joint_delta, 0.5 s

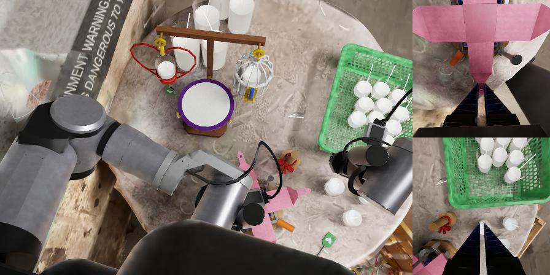R joints -79 -69 99 -102 -60 46 -14, 415 -281 105, 34 -4 -94, -12 -99 0, 11. L joints -68 27 -83 -110 59 85 47, 208 14 87, 0 0 -100, -86 -52 0, 14. Camera 138 7 914, 30 9 -95, 27 -96 0

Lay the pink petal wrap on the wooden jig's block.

R500500500500500500500499 L505491493517494495505526
